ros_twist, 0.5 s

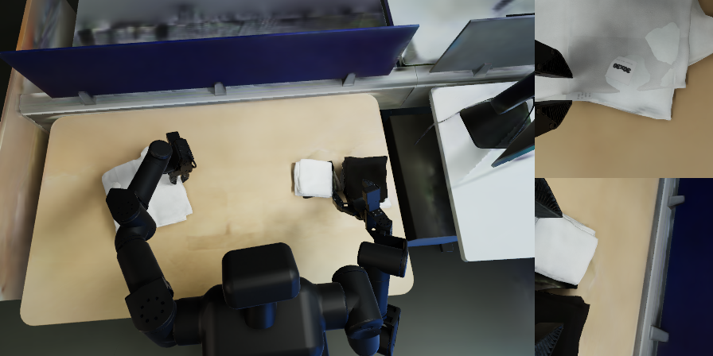R 375 -333 224, 80 21 -57, 26 -96 2, 108. L 497 323 50, -11 32 -94, 30 -89 -33, 28. Camera 75 -26 1302, 31 -2 -95, -8 -100 -1

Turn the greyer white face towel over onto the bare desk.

right_twist: {linear: {x: 0.000, y: 0.000, z: 0.000}, angular: {x: 0.00, y: 0.00, z: 0.00}}
right_gripper: {position: 0.108}
left_twist: {linear: {x: -0.008, y: 0.007, z: -0.019}, angular: {x: 0.00, y: 0.00, z: 0.00}}
left_gripper: {position: 0.027}
